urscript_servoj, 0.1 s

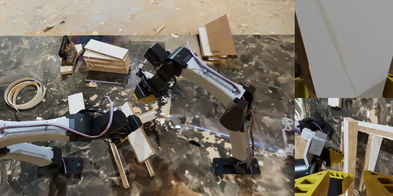R joints 51 120 126 -75 -39 31, 210 22 251, -31 62 -73, 35 -64 -69, 40. L joints -76 76 56 -31 -9 -99, 111 61 164, 30 -56 -77, 34 -69 64, 79. Camera -155 -11 859, 52 1 -85, 1 -100 -1
servoj([0.8905, 2.0881, 2.2033, -1.3129, -0.6735, 0.5352]) # right
rq_move(147) # right
servoj([-1.3215, 1.3318, 0.9743, -0.5388, -0.1533, -1.7348]) # left
rq_move(42) # left

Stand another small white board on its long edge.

servoj([0.9020, 2.1242, 2.2201, -1.3254, -0.6740, 0.5411]) # right
rq_move(148) # right
servoj([-1.3279, 1.3096, 1.0008, -0.4773, -0.1814, -1.7405]) # left
rq_move(75) # left
